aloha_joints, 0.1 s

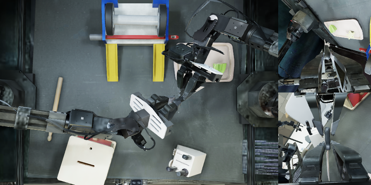R joints -39 5 31 65 91 -86, 10 -138 191, -87 34 -35, 49 59 -64, 10. L joints -10 16 7 62 28 59, -8 -115 201, 28 -80 -54, 55 59 -59, 15. Camera -1 1 854, 3 -1 -100, 1 -100 1
[-0.176, 0.271, 0.123, 1.090, 0.489, 1.036, 0.24, -0.684, 0.086, 0.534, 1.131, 1.587, -1.508, 0.17]

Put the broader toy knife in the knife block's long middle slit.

[-0.175, 0.271, 0.122, 1.084, 0.489, 1.043, 0.00, -0.685, 0.089, 0.531, 1.130, 1.588, -1.508, 0.00]
